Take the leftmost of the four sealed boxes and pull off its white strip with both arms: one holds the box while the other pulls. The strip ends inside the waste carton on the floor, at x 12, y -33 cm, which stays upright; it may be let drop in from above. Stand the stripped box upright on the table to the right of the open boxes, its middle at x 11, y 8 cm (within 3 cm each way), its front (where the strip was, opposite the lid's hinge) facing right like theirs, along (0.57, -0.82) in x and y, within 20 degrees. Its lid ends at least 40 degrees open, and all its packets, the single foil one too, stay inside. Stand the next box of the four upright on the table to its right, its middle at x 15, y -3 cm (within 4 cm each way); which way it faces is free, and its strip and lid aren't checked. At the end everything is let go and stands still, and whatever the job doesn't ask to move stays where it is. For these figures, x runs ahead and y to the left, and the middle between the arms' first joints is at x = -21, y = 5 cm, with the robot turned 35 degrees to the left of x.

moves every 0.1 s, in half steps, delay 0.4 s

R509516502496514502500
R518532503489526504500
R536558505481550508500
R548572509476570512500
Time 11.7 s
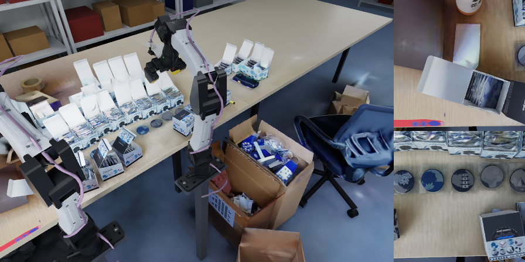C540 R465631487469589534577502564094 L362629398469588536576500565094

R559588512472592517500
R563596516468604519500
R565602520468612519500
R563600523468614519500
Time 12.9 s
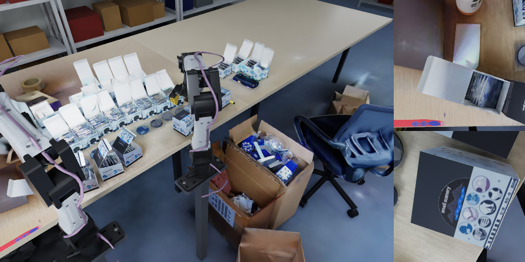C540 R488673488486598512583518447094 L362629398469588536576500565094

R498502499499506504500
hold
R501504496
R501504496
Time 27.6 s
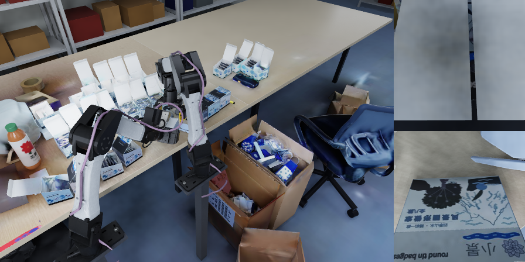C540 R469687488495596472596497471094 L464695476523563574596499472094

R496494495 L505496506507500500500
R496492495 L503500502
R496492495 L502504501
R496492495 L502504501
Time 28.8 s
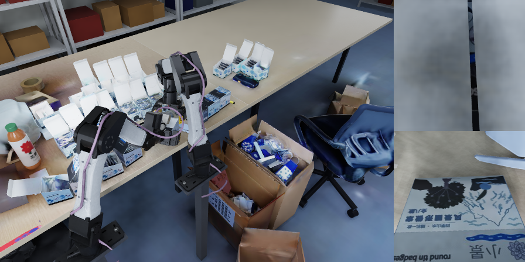C540 R468687488493596474596499471094 L465696478524558578596499472094

L498506499
L498506499
L498506499
L498506499
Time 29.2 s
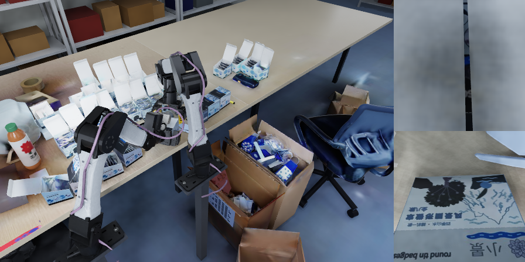C540 R468687487493596474596499471094 L465696478524558578596499471094

R500500500500500500494 L498506499499502502494
R500500500500500500494 L498506499499502502494
R500500500500500500487 L498506499499502502487
R500500500500500500487 L498506499499500502487
R500500500500500500487 L498506499499500502487
R500500500500500500487 L498504499498500499487
R501500498500500500487 L498504499498500499487
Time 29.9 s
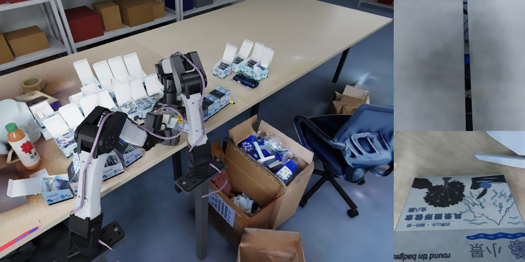C540 R468687487493596474596499471084 L465697478524557578596500471085

R501500498500500500487 L498504499498500499487
R501500498500500500494 L498504499498500499494
R501500498498500499494 L498504499498500499494
R504500508498500499494 L500504497498500499494
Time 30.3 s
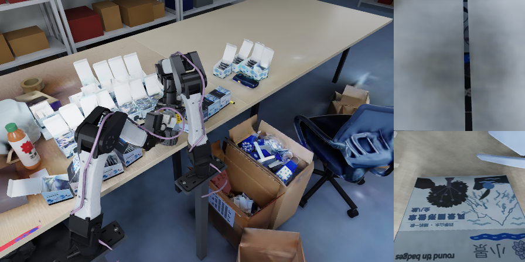C540 R468687488493596474596499471073 L465697478524558578596500471073

R508500516498500499504 L500504497498500499504
R509498527
R510496536 L500504497
R514494548 L500504497
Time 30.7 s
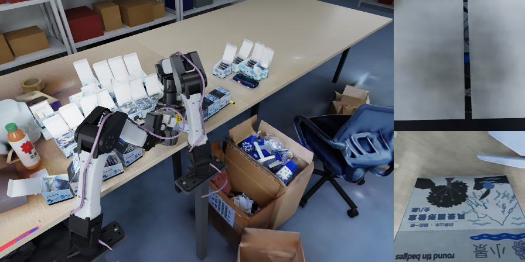C540 R468687488493596475596499471073 L465697478524558578596500471073

R516494558 L499508494
R518484562 L498508496
R519480557 L500504497
R527464553 L501504496
R536450548497498498500 L502504497
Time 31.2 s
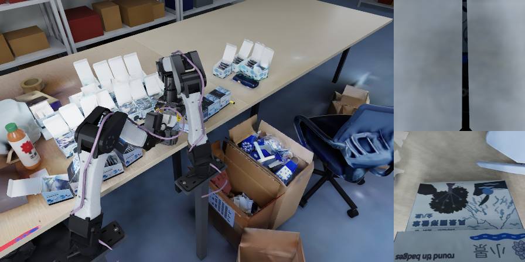C540 R469685492492596475595500470073 L465697478523557579596500472073

R570450536496510495500 L501504496
R601456529496520492500 L501504496
R641474517497530490500 L501504496
R663480514501536488500 L501504496
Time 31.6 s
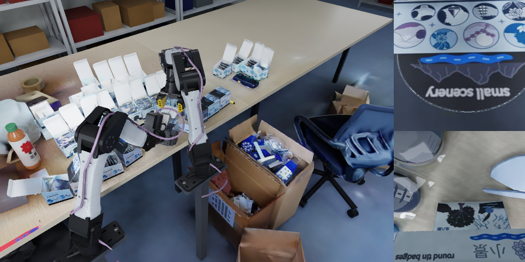C540 R470678502490597478595503469073 L465697478523557579596500472073

R676488503504534491500 L501504496
R680492492506530489500 L501504496
R678500475504526491500 L501504496
R675508468504522491500 L501504496
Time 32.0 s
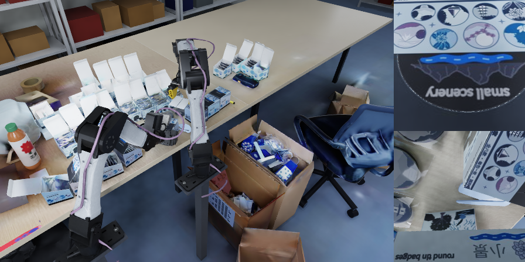C540 R488673507488597481588502453073 L465697478523557579596500472073

R667512446503520492500 L501504496
R659510430505518494500 L501504496
R652510412505516494500 L501504496
R649508407506514492500 L501504496
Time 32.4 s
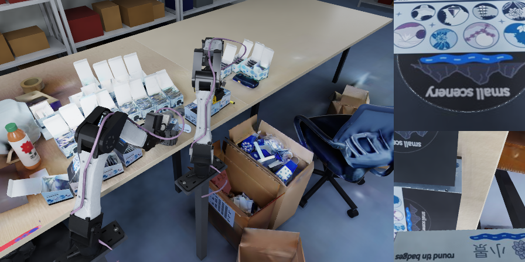C540 R517672504486598485575501434073 L465697478523557579596500472073

R603506438504504491500 L501504496
R556504472503494492500 L501504496
R518502499502488494500 L501504496
R506502505501490496500 L501504496
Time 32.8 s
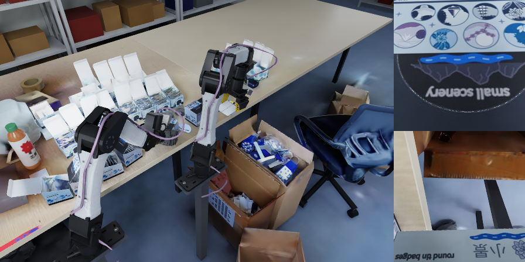C540 R541674491485598489563501422073 L465697478523557579596500472073

R506500502500492497500 L500504497
R507500500500494497500 L500504497
R507500500 L500504497
R507500500 L502504497
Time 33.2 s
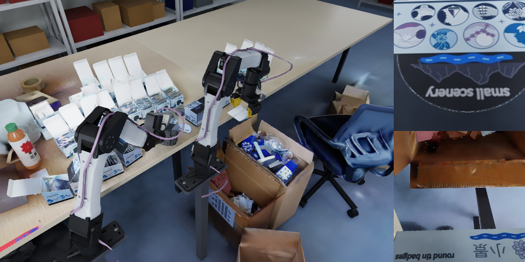C540 R548675487487599490562501422073 L465697478523557579596500472073

R506500502 L502504497
R506500502 L502502497
R506500502 L500502497
R507500500
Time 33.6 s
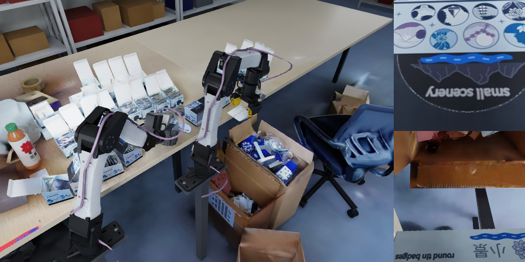C540 R548675487487599490563501422073 L465697478523557579596500472073

R507500500
R506500502 L501504496
R506500502500498497521 L501504496499502502522
R506500502500498497521 L500502497499502502522
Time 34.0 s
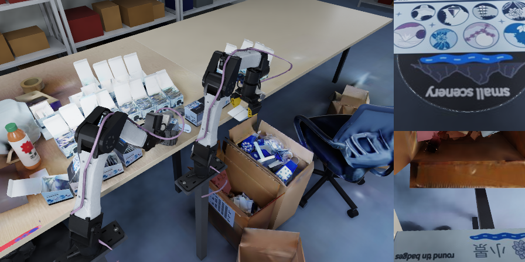C540 R548675487487599490563501423073 L465697478523557579596500472073

R506500502500498497514 L499500502499500502514
R506500502 L499486512507498500500
R506500502 L499478517510496500500
R505500504 L500474520513496500500
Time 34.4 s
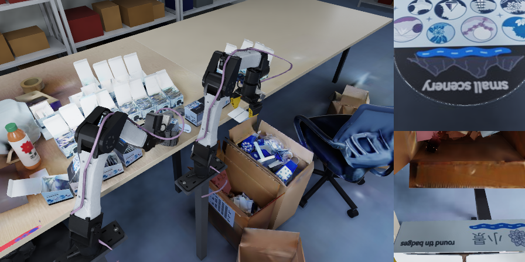C540 R548675487487599490564500423093 L465699477524560576596499470093

R484500505500494500500 L500462520509496502500
R463498509500488500500 L497450520506496502500
R425496516499480502500 L499432522503496502500
R398492515499474502500 L502410527502496501500
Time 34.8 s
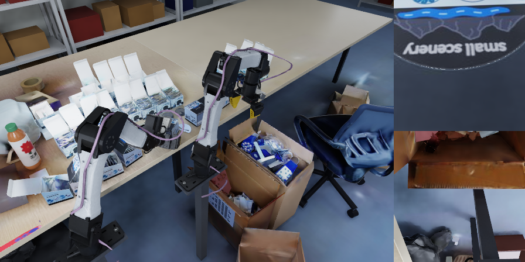C540 R548675486488599490564500423094 L465700475524562574595499470093

R371490517498470503500 L502390524502496501500
R355490518498468503500 L500376523504496501500
R345492515495468504500 L497364513502496501500
R343496511494470505500 L494360505499496502500
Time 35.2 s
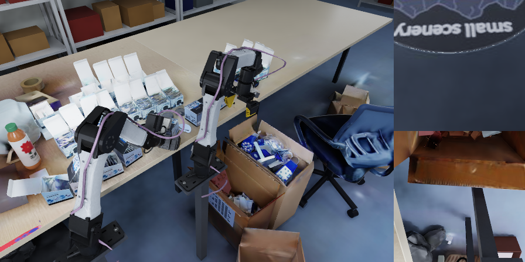C540 R539674489490599488573499432094 L465701474523568569595499469093

R343504498490478507500 L479352494499494502500
R344512489487484507500 L464348485500492503500
R345520479484490508500 L433348472503488502500
R344528474482492507500 L407346467506486502500
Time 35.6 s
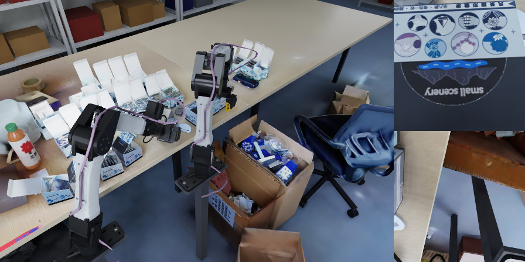C540 R514672495494599486588499453094 L465687475522572566595499469093

R344536474480494507500 L387358457509482502500
R344540477478496506500 L379366451512480501500
R397530490484504505500 L375388440514476501500
R446514502492510504500 L371414429513474503500
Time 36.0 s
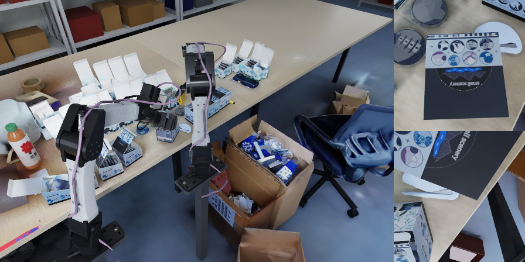C540 R488673494495598483595500469094 L459669469520575563596499471093

R485504506498516503500 L367434424512472504500
R498502506496514502500 L367436426512470504500
R500502507498510503500 L367432426515470504500
R498502506496510502500 L367430426515470504500
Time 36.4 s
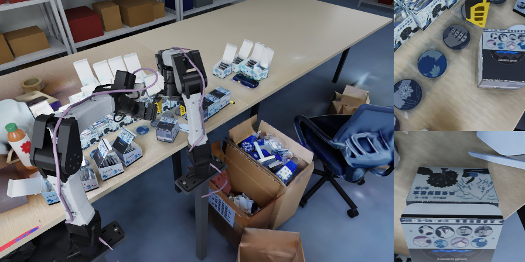C540 R468678490495597475597499477094 L439653459513574566598498483093

R498500506496508502500 L369430425514472505500
R499500504496508502500 L371434425514474505500
R499502504496508502500 L373438423512476507500
R500502503496508502500 L374440421512476507500
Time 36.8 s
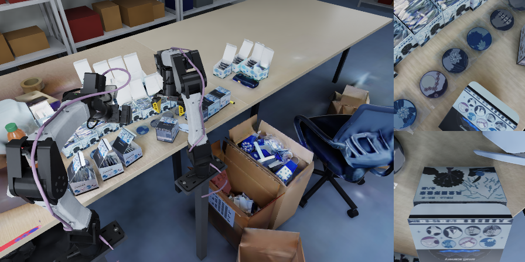C540 R468678490495597475597499475094 L417646445502573569600498499093

R500502503496508502500 L420454449510486507500
R500504503496508502500 L466462479510498507500
R500502503496508502500 L498464503511506508500
R500502503496508502500 L497460510514504508500
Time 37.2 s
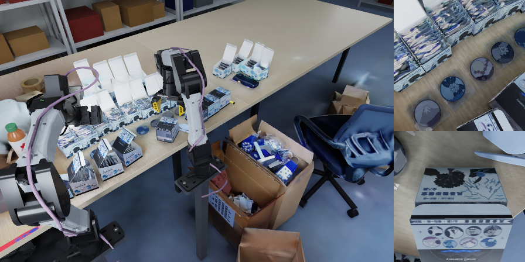C540 R468678491495597476597499475094 L395639432489571570598498518093

R500502503496508502500 L492458511514500508500
R500502503496508502500 L492458511514500511500
R500502503496508502500 L489458512514498511500
R500502503496508502500 L489456512514498511500
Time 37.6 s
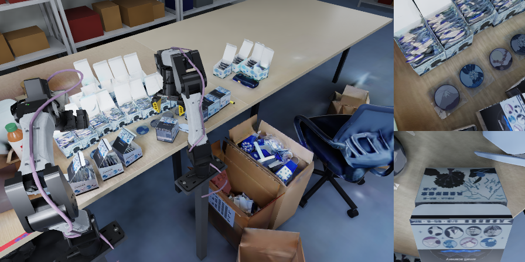C540 R468678491495597476597499475094 L392639428489572568598497519093

R499502502 L487456513514498511500
R497504500 L487456513514498511500
R498504499 L487456513516498512500
R498504499 L487456513516498512500
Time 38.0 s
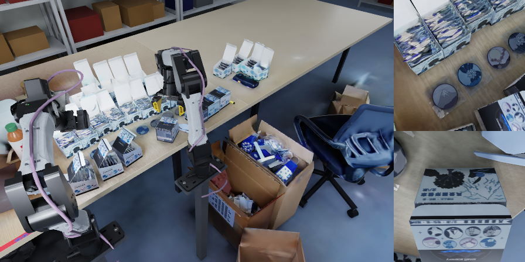C540 R469678491494597475596499473094 L392640428490572568598496518093

R498504499 L487456513516498512500
R500500500500500500500 L500500500500500500500
hold
hold
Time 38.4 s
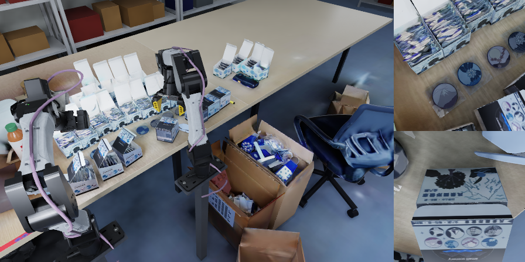C540 R468678491493597475596500471094 L392640427490573568598496518093

L494490505505498504500
L491484508508498506500
L490484510508498506500
L490484510508498506500
R499508494501500498500 L491484508508498506500
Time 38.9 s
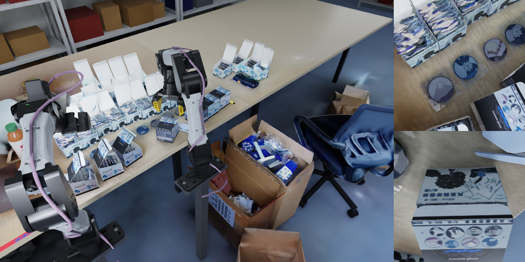C540 R468678491493597475596500471094 L393641426493575566598495517093

R499518492504500498500 L491484508508498506500
R498526486505498496500 L491484508508498506500
R500532480506498495500 L490484510508498506500
R496528482511498496500 L490484510508498506500
R494524485515498497500 L493484510508498506500
R494524491517498498500 L493484510508498506500
R496526492517498498500 L491484508508498506500
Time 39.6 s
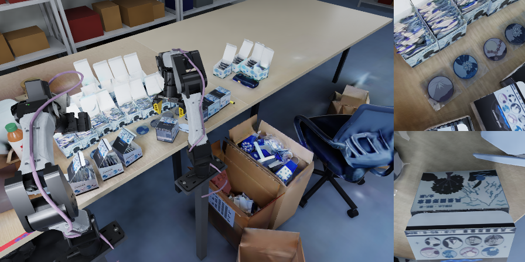C540 R469682489493596474596499470094 L393642426493575566598495517093

R498526493516498495500 L490484510508498506500
R498528493516498495500 L490484510508498506500
R495526494518498496500 L491484508508498506500
R495528494518498496500 L493484510508498506500
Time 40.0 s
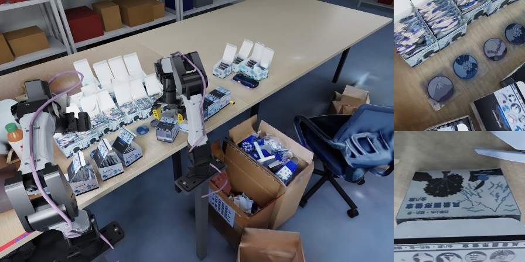C540 R467686486494597477596499471094 L393642426493575566598495517093

R497516498515500497500 L493484510508498506500
R499506504512500497500 L490484510508498506500
R501500506511500498500 L490484510508498506500
R503498502508498499500 L490484510508498506500
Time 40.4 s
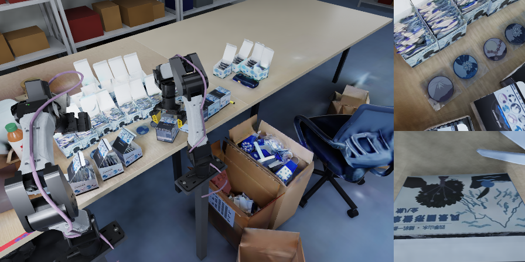C540 R467691484496598481596499471094 L393642426493575566598495517093

R504498498507498498500 L491484508508498506500
R505498496505498496500 L493484510508498506500
R505496496505498496500 L491484508506498505500
R505496496505498496500 L491486508506498505500
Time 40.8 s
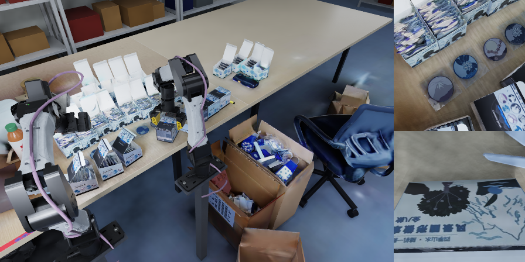C540 R466693485495599484596500471094 L393642426493575566598495517093

R506498495505498496500 L492486507506498505500
R506498495505498496500 L492486507506498505500
R505496496505498496500 L492486507506498505500
R505496496505498496500 L492486507506498505500
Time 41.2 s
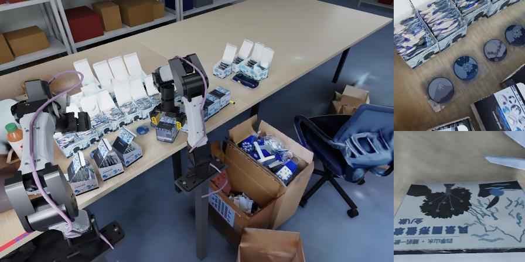C540 R466693485495599485596500470094 L393641426492575566598495517093

R506496495505498496500 L492486507506498505500
R505496496505498496500 L492486507506498505500
R506496495505498496500 L492486507506498505500
R505496496504498498500 L494488505505498504500
R505496496504498498500 L496492502
R504496495504498498500 L497492500
R504496495504498498500 L497494500
R505496496504498498500 L496494499
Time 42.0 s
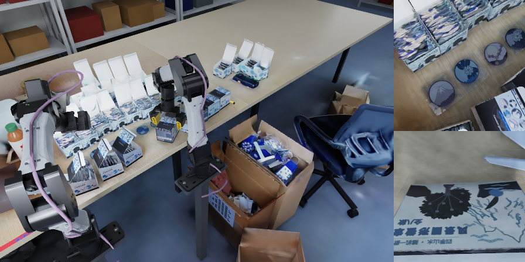C540 R466693485496599485595500470094 L393640427492573568598495517093

R504496495504498498500 L496494499
R504496495504498498500 L496494499
R504496495504498498500 L497494500
R505496496504498498500 L498494499
R506496495504498498500 L497494500
R506498495 L496494499
R505500494 L496494499
R504500495 L497494500
R505500496 L498494499
R504500498 L497494500
